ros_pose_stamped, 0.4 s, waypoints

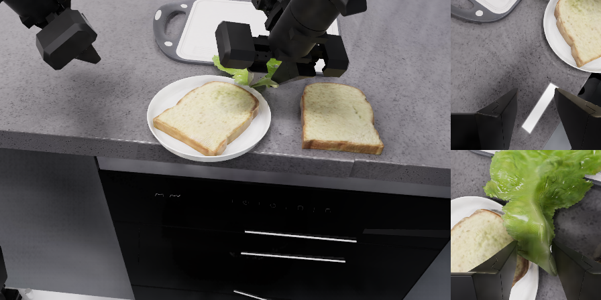R 335 -22 45, 26 32 -91, 32 -92 -23, 32. L 295 222 104, 28 -39 -88, -82 -57 -1, 35. Camera -177 6 420, 69 3 -72, 8 -100 3
right_pose: {position: {x: 0.3354, y: -0.0218, z: 0.0450}, orientation: {x: -0.967, y: -0.142, z: -0.154, w: 0.143}}
right_gripper: {position: 0.0320}
left_pose: {position: {x: 0.2954, y: 0.2216, z: 0.1044}, orientation: {x: 0.858, y: -0.448, z: 0.223, w: 0.111}}
left_gripper: {position: 0.0351}

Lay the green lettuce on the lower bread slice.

right_pose: {position: {x: 0.3357, y: -0.0215, z: 0.0513}, orientation: {x: -0.967, y: -0.142, z: -0.154, w: 0.144}}
right_gripper: {position: 0.0306}
left_pose: {position: {x: 0.2953, y: 0.2217, z: 0.1045}, orientation: {x: 0.859, y: -0.448, z: 0.223, w: 0.111}}
left_gripper: {position: 0.0350}
